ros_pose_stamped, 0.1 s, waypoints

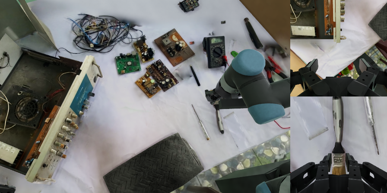R 367 -287 36, 1 0 -100, 36 93 0, 28. L 330 390 315, -1 3 -100, -67 -74 -1, 85. Camera 186 91 853, 35 -15 -93, -40 -92 0
right_pose: {position: {x: 0.3669, y: -0.2872, z: 0.0356}, orientation: {x: 0.183, y: 0.983, z: 0.000, w: 0.003}}
right_gripper: {position: 0.0283}
left_pose: {position: {x: 0.3300, y: 0.3903, z: 0.3153}, orientation: {x: -0.933, y: 0.360, z: 0.010, w: 0.010}}
left_gripper: {position: 0.0849}

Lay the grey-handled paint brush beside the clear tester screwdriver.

right_pose: {position: {x: 0.3661, y: -0.2872, z: 0.0319}, orientation: {x: 0.183, y: 0.983, z: 0.000, w: 0.000}}
right_gripper: {position: 0.0004}
left_pose: {position: {x: 0.3300, y: 0.3904, z: 0.3153}, orientation: {x: -0.933, y: 0.360, z: 0.010, w: 0.010}}
